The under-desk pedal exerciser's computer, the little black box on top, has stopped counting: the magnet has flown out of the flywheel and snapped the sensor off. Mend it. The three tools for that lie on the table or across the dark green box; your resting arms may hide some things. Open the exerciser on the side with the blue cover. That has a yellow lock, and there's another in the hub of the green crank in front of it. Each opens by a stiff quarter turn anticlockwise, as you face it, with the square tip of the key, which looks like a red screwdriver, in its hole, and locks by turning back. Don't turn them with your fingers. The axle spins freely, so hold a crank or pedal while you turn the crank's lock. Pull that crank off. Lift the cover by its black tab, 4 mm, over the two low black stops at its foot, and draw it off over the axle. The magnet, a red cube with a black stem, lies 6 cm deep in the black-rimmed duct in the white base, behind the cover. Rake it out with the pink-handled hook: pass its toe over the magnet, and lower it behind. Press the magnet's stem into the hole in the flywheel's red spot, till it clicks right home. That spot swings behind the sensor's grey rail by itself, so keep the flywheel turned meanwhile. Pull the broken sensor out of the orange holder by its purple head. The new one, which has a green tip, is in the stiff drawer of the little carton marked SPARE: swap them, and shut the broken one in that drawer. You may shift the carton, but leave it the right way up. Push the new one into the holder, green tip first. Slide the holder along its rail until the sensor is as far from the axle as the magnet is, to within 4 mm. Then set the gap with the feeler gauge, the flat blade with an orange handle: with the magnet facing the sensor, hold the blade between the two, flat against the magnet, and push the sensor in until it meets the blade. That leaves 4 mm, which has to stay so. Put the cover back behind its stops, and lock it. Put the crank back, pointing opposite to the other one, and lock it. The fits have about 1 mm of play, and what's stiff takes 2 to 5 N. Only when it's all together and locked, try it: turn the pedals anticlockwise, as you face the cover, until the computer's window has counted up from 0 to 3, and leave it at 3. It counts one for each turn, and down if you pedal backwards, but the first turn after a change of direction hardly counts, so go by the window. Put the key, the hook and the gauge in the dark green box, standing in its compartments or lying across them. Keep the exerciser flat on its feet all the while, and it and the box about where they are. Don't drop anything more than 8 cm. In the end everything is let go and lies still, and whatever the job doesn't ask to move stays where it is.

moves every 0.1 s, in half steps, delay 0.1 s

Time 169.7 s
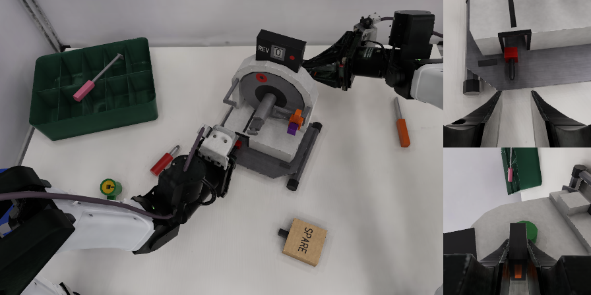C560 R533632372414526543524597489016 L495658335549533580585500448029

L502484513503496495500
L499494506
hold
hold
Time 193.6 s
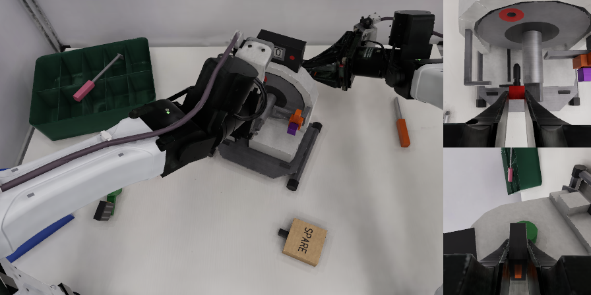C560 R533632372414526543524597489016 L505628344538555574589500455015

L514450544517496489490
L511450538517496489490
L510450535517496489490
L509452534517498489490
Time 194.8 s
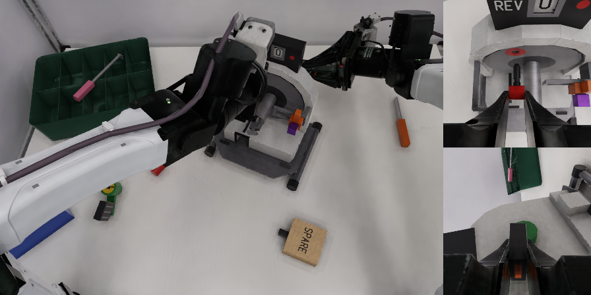C560 R533632372414526543524597489016 L508621350540547579590498456015

L496504498
L497504496
L497504496
L499504497
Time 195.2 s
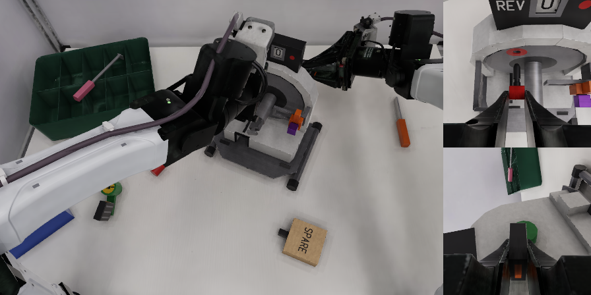C560 R533632372414526543524597489016 L507621350539547579590498456015

L500504496
L500504496
L500504496
L500504496
L499504497
hold
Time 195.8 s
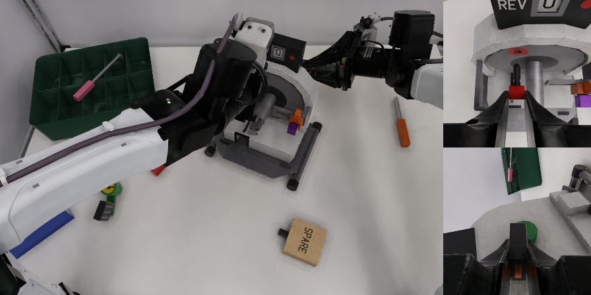C560 R533632372414526543524597489016 L507621350539547579590499457015

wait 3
L503500504
L505500507
L508500511
L511498513
L510496510
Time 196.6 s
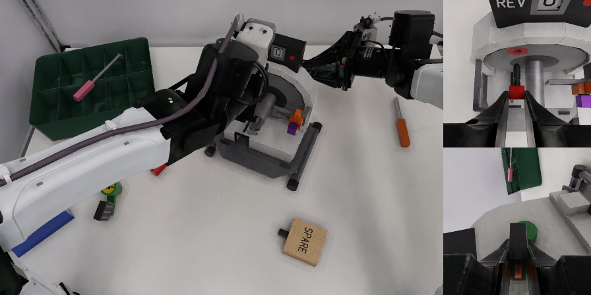C560 R533632372414526543524597489016 L508622351538548579590499457015

L507494508
L503494506
L504494505
L503494506
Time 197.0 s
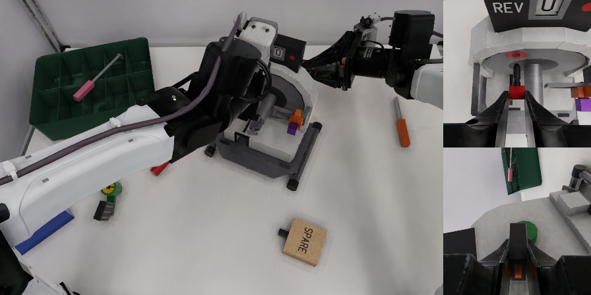C560 R533632372414526543524597489016 L508622351538548579590499457015

L505494507
L503494506
L503498504
L501500503
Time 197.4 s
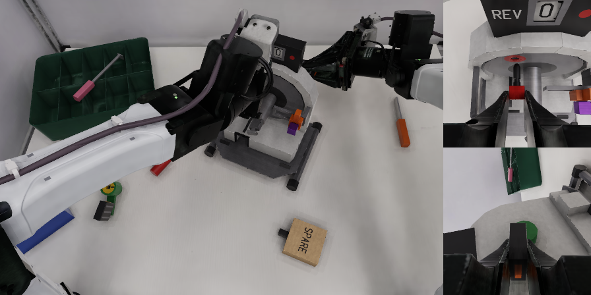C560 R533632372414526543524597489016 L509622352539547579590499457015

L503500504
L502500505
L502500505
L500498504
hold
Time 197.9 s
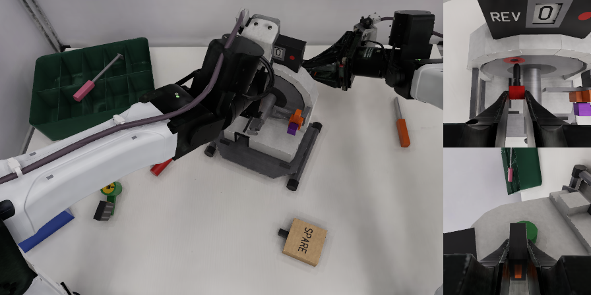C560 R533632372414526543524597489016 L509622352539547579590499457015

L500498504
L500500504
L500500504
L500500504
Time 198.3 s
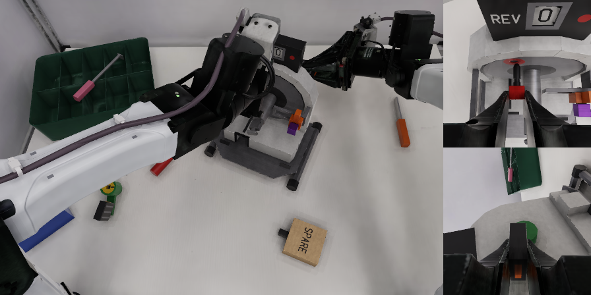C560 R533632372414526543524597489016 L509622353538547579590499457015

L503500504
hold
hold
L502500501
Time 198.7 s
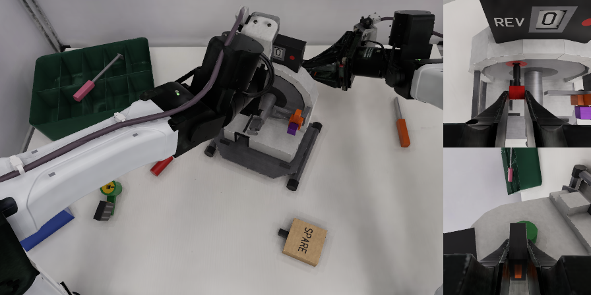C560 R533632372414526543524597489016 L509622354538547579590499457015

L504500502
hold
L504500505
L504500509
